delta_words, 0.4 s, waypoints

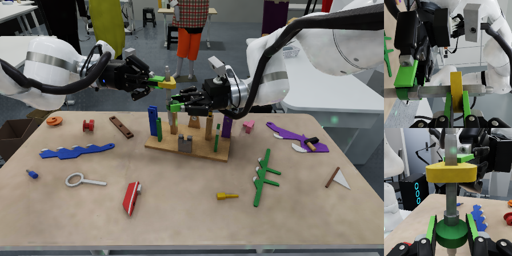R -49 326 542, -96 0 -28, -28 -3 96, 40. L -83 257 539, 97 1 -24, 1 -100 -1, 14. Camera 557, 1 61 80, 100 -2 0

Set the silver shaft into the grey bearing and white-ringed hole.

R right 0 tipaway 0 close 40 L down 12 away 1 tipaway 0 close 14
